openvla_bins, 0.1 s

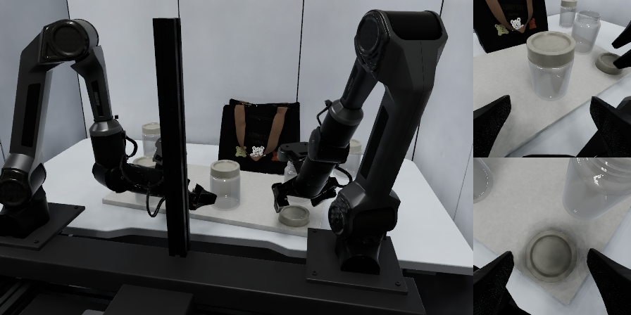R 136 105 884, -20 59 78, 94 -11 32, 89. L -91 75 893, 67 19 71, 66 29 -70, 99. Camera 487, 1 -93 -38

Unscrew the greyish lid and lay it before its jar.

128 125 126 128 128 128 228 128 128 128 128 128 128 254
